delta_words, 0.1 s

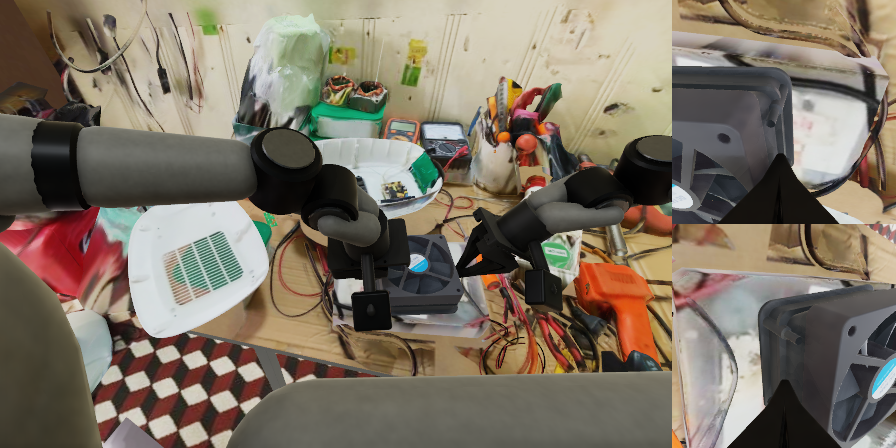R 186 414 294, -56 83 -4, -83 -56 -4, 0. L 52 410 286, 17 97 16, -99 17 2, 0. Base. Camera 500, -1 73 69, 100 1 0

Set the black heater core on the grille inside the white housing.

R left 2 down 1 near 1 tipaway 0 L away 1 tipaway 0 B500500500
